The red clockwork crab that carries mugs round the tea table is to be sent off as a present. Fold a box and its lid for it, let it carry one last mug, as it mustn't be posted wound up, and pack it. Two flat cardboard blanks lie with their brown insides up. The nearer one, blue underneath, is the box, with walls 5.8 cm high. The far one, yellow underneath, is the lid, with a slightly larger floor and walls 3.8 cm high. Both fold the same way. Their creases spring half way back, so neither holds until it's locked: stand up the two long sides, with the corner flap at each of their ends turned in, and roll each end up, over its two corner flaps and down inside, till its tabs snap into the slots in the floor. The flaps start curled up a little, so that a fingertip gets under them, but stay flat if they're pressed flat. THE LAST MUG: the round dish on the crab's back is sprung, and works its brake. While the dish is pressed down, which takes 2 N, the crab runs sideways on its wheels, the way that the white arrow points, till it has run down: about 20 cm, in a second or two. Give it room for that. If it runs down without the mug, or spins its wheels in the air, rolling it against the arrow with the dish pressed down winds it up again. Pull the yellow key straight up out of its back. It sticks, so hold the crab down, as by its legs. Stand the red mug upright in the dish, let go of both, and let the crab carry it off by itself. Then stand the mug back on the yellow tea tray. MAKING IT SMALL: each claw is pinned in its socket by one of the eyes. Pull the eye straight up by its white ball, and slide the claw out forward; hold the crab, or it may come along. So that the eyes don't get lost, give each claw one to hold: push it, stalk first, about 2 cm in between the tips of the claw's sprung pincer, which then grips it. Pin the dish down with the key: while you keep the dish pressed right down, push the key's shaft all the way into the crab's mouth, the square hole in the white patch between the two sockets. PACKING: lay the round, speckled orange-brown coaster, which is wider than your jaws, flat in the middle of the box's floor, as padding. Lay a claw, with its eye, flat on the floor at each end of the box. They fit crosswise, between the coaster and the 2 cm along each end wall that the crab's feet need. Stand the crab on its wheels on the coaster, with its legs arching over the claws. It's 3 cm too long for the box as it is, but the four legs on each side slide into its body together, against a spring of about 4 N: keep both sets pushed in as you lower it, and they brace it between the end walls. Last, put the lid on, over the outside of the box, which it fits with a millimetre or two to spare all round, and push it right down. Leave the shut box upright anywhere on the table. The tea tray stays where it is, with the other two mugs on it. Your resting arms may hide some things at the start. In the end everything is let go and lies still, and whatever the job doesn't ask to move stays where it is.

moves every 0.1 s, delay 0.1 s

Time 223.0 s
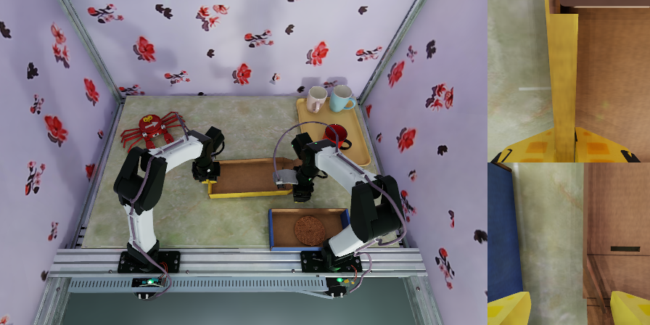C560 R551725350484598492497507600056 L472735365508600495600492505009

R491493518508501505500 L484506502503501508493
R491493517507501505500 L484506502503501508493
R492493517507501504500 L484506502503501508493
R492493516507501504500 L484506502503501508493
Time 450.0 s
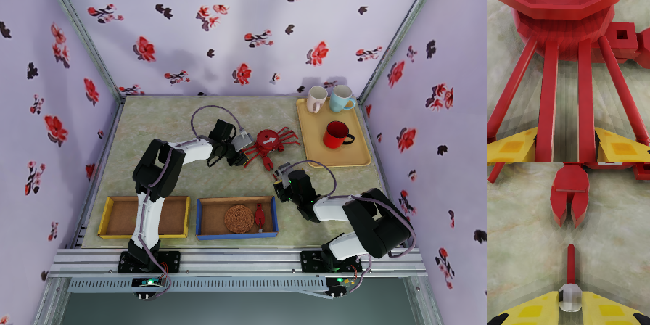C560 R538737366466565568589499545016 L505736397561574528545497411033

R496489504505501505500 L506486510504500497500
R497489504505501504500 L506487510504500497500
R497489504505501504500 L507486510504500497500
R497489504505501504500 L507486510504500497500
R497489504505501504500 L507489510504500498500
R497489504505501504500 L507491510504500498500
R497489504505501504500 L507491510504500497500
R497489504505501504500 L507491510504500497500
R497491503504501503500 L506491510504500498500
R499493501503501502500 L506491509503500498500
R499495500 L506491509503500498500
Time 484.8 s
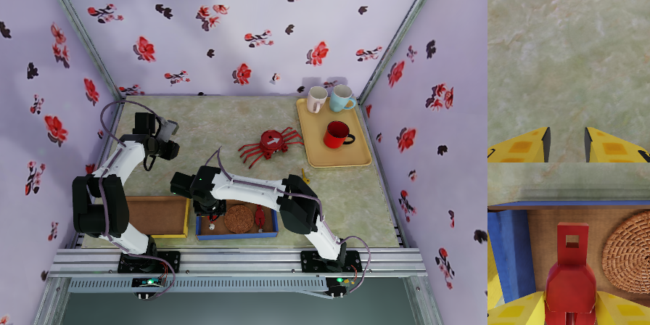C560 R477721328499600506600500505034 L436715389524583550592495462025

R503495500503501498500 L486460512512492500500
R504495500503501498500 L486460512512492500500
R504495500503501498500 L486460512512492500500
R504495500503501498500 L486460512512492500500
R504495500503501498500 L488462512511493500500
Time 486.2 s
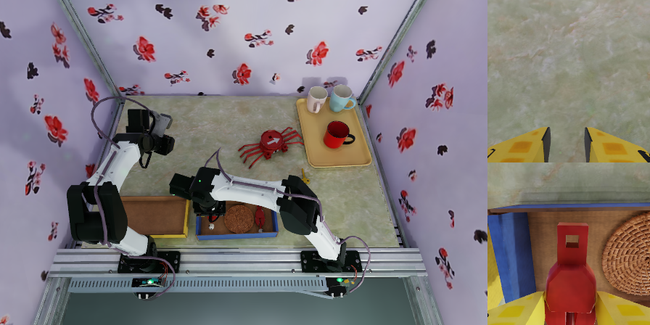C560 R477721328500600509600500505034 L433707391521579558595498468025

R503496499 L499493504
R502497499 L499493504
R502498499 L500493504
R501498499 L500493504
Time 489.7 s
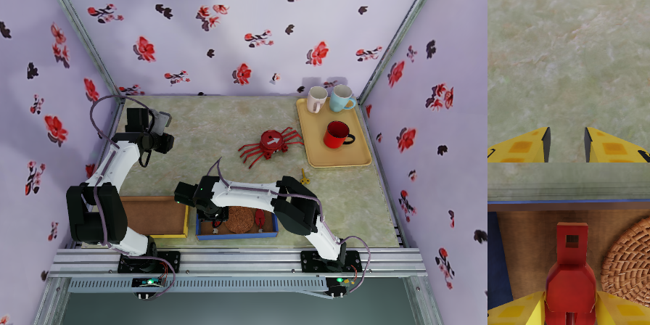C560 R480732327502600509600498505034 L433705392521578560595499469024

R497519500
R498520500
R499518500
R499516500
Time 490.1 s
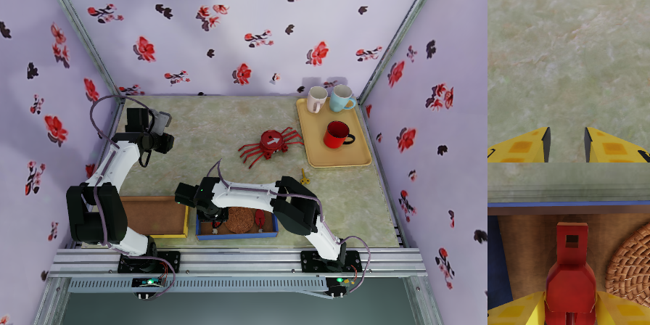C560 R479733327501600510600499505034 L433705392521578560595499469024

R499515500
R499514500
R499514500
R499514499
R500514500
R500514500
R500514499
R499514499
R500514500
R500514500
R500514499
R500514500
R500514500
R500514499
R500514500
R500514500
R500514500
R500514500
R500514500
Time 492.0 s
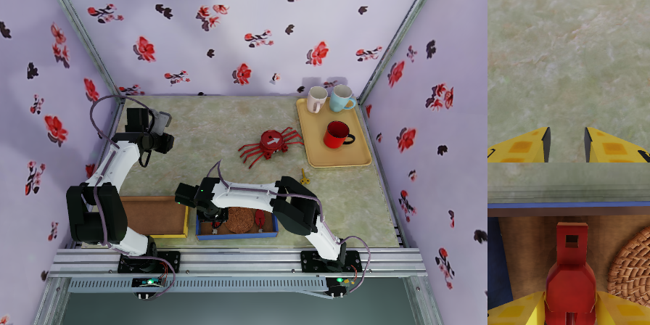C560 R479734328500600510600499505034 L433705392521578560595499469024

R500512499
R499509500
R499507500
R499505500
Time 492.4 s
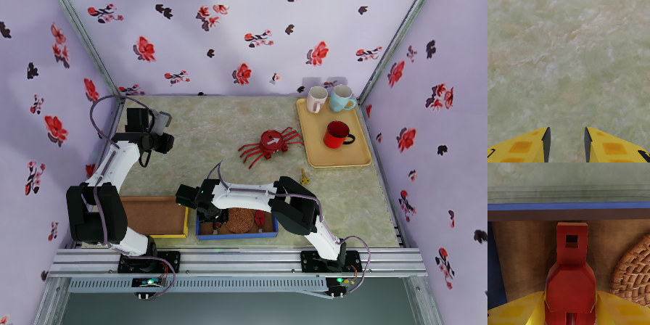C560 R479736327500600510600499505034 L433705392521578560595499469024

R500504499
R501505499
R501504499
R501504499
R501504499
R501504499
R501504499
R501504499
R501503499
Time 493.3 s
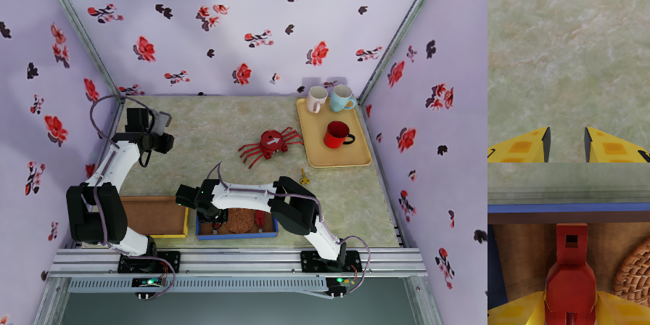C560 R479736328500600510600499505034 L433705392521578560595499469024

hold
hold
hold
R500500500500501500514
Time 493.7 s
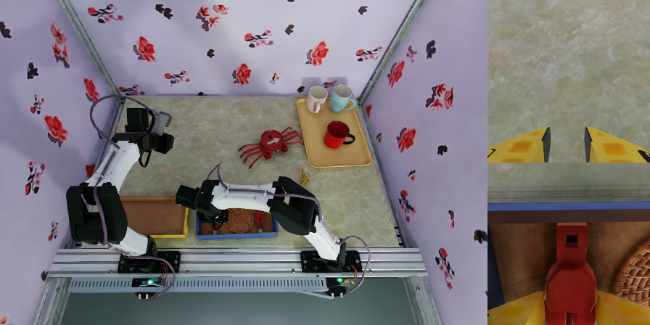C560 R479737327501600510600499505034 L433705392521578560595499469024

R500500500500501500510
R500500500500500500505
hold
hold
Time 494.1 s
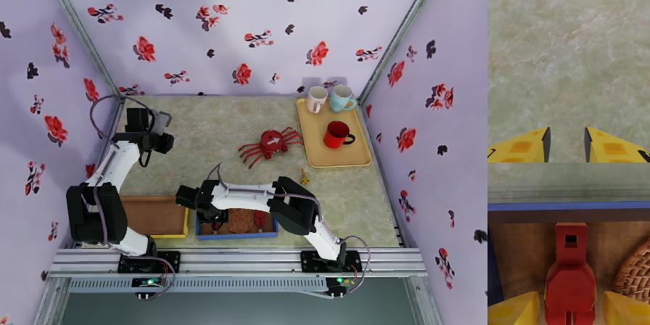C560 R479737327501600510600499504044 L433705392521578560595499469024

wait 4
R500485500
R500470500
R500463500
R500452500
R504446499
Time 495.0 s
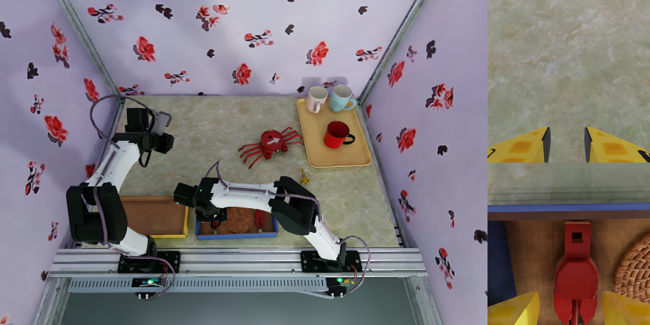C560 R478733328500600510600500504043 L433705392521578560595499469024

R506447498
R513446499501500499500
R521445499
R522447500502500498500
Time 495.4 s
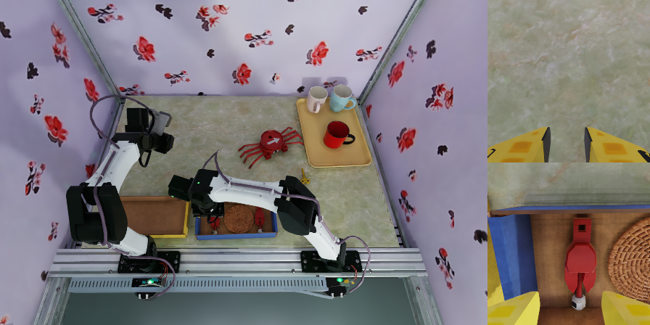C560 R476722328500599510600500504043 L433705392521578560595499469024

R531452506506500501500
R542461511510500502500
R550471514512500501500
R546477519514499504500
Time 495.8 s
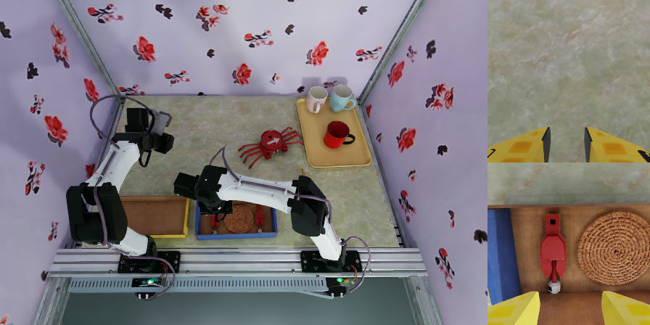C560 R486715328504599514600496504043 L433705392521578560595499469024

R540482525515499506500
R537485526515499507500
R535484527516499507505
R534484527517498508505
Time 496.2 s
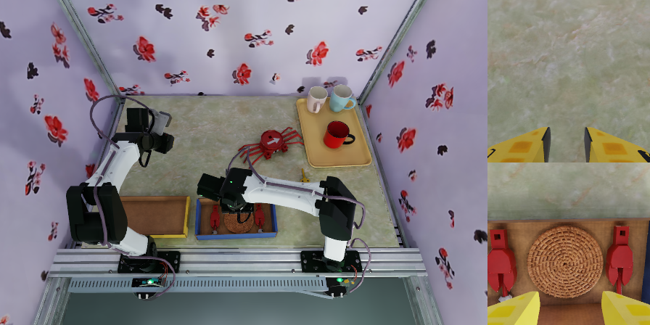C560 R501714332505597525600494504044 L433705392521578560595499469024

R534485526517498507500
R535485526517498507500 L514502502501504500494
R535485527518498507500 L529503505501508499494
R535486526518498506500 L539504507502510499500
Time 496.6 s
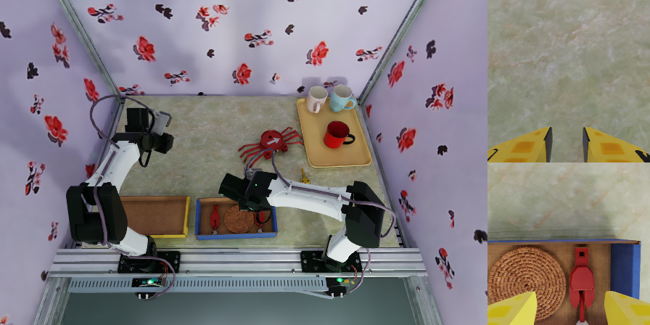C560 R515715337504593537600494504047 L434705393521577560595499468021

R535485527518498506500 L547506508501512498500
R534485527518498506500 L547509510501512498500
R534486526518498506500 L545511511500511497500
R535486526518497505505 L546512510500511497494
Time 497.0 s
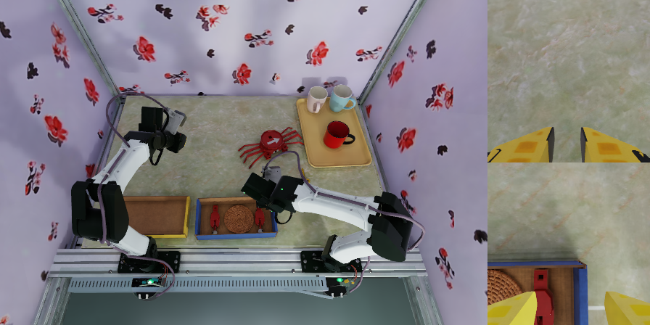C560 R530716342502587549600496504047 L448705395530575559589500455019

R535486526519497505505 L548511510500511497494
R534485526519497505500 L548510509501511496500
R533485526519497505500 L549510509501512496500
R533485526519496505500 L549511509500512496500
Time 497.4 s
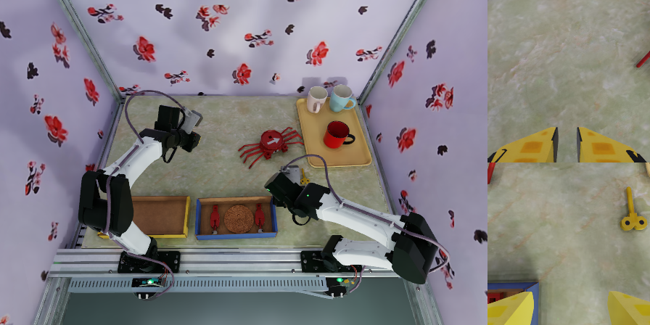C560 R543717347501581558600497503052 L460706397536574557585500447014

R532485526519496504500 L550510509500512496500
R530485525519495504500 L552510508500513496500
R527484524519493505500 L553511506500514496500
R525484524519492505500 L551512506499514496500
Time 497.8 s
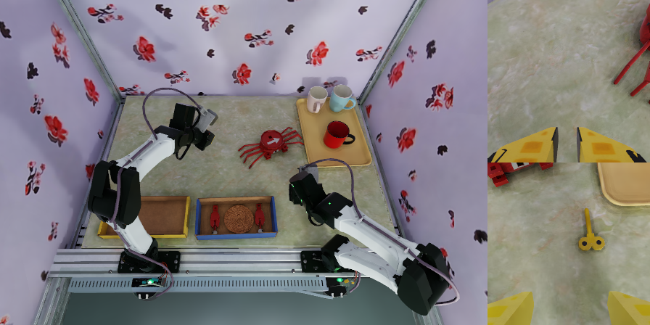C560 R558718352503573568600496500052 L473707400543572555579501438014

R516490523517491505500 L552513505499514496495
R506496523516489504500 L553514504499515496495
R499500523515489504500 L552514503499515496500
R493502522514490505500 L553514503500516497500
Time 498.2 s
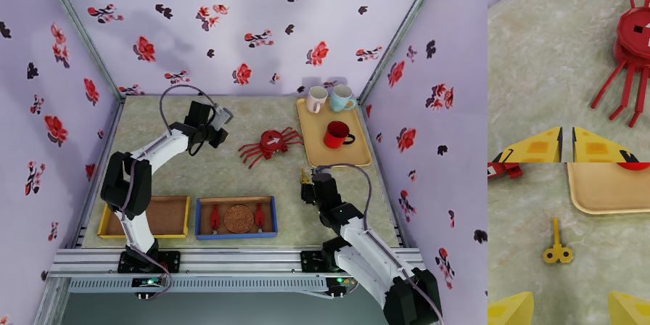C560 R568723355504568573600496499052 L487708403550570551572500430008

R489501523514491505500 L553514503500516497500
R487501523513493505500 L552514502500516497500
R489501523513494505500 L553515501500517497500
R490499525514496505500 L553517500499517497500
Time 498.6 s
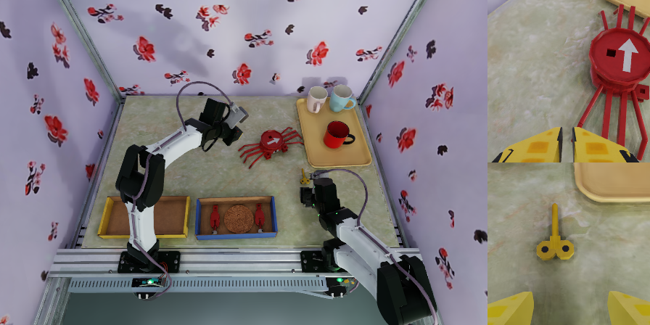C560 R568733357500568573600496503052 L501708406557567547563500422008

R490498525514496505500 L551518500499516498500
R490487524515496506500 L547524498498515499495
R491479522515496506500 L540529496497513500495
R493479516512497505500 L533532495496511500500
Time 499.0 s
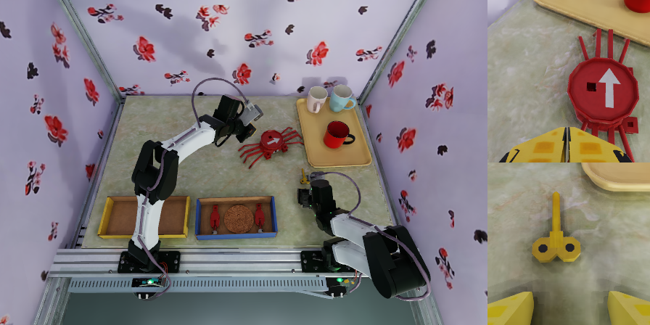C560 R568739359500567575600496504052 L515708410564564543554502416001

R493479514511497504500 L526531494495509501500
R493481513509497504500 L521530493495507501500
R494483511509497504500 L518528493495506500500
R494483511508497503500 L516529492495506501500
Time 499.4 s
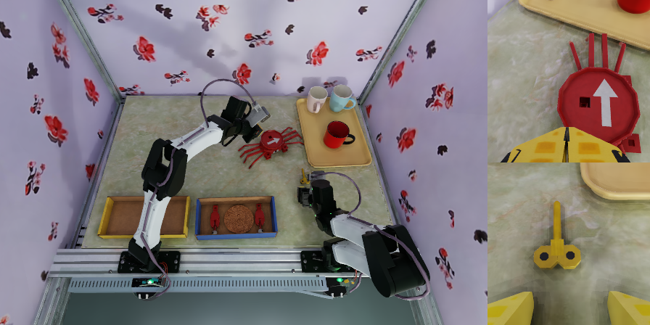C560 R568738360499565576600497504052 L520712411566564540550502414000

R494483511508497503500 L516530493495505500500
R494483511508497503500 L516529494496505500500
R494483511508497503500 L516527494496505500500
R494483511508497503500 L516525495496505500500
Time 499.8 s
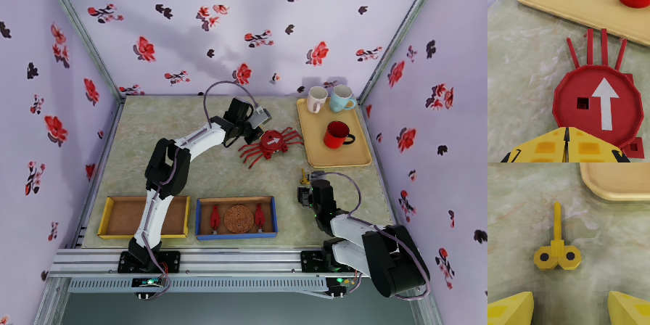C560 R568738360499564577600497504052 L522716411566565539550501413000

R494484511508497503500 L515523495497505499500
R494484511508497503500 L513521493497504500500
R494485510507497503500 L511521491496504500500
R495487508506497503500 L511521491496504500500
